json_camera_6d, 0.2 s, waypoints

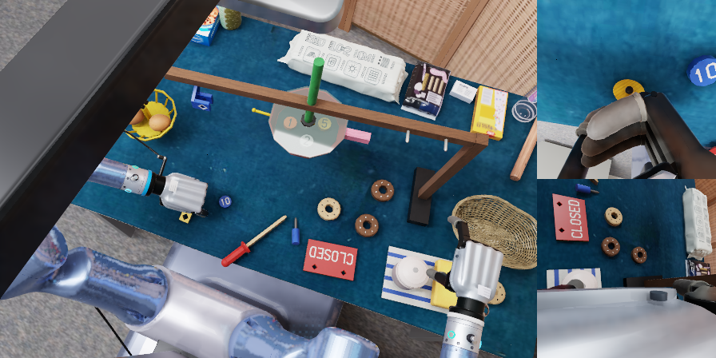R 348 138 863, -32 -26 91, 31 -94 -16, 99, tips -22 47 137, -29 165 135, -29 83 76, -47 87 73, -63 88 64. L -205 76 1092, -15 53 84, 97 26 1, 37, tips 32 81 134, 38 136 133, 36 85 76, 53 87 71, 70 91 66. Camera 1083, 0 -35 -94
{"right": {"position": [0.348, 0.138, 0.863], "rotation": [-0.897, -0.228, -0.380, 0.306, -0.939, -0.157], "gripper": 0.099, "thumb": [-0.022, 0.047, 0.137], "index": [-0.029, 0.165, 0.135], "middle": [-0.029, 0.083, 0.076], "ring": [-0.047, 0.087, 0.073], "little": [-0.063, 0.088, 0.064]}, "left": {"position": [-0.205, 0.076, 1.092], "rotation": [0.211, -0.809, 0.549, 0.966, 0.260, 0.011], "gripper": 0.037, "thumb": [0.032, 0.081, 0.134], "index": [0.038, 0.136, 0.133], "middle": [0.036, 0.085, 0.076], "ring": [0.053, 0.087, 0.071], "little": [0.070, 0.091, 0.066]}}

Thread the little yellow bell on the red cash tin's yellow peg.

{"right": {"position": [0.348, 0.138, 0.863], "rotation": [-0.897, -0.228, -0.380, 0.306, -0.939, -0.157], "gripper": 0.099, "thumb": [-0.022, 0.047, 0.137], "index": [-0.029, 0.165, 0.135], "middle": [-0.029, 0.083, 0.076], "ring": [-0.047, 0.087, 0.073], "little": [-0.063, 0.088, 0.064]}, "left": {"position": [-0.204, 0.075, 1.100], "rotation": [0.209, -0.808, 0.550, 0.966, 0.258, 0.011], "gripper": 0.044, "thumb": [0.032, 0.081, 0.134], "index": [0.038, 0.136, 0.133], "middle": [0.036, 0.085, 0.076], "ring": [0.053, 0.087, 0.071], "little": [0.070, 0.091, 0.066]}}
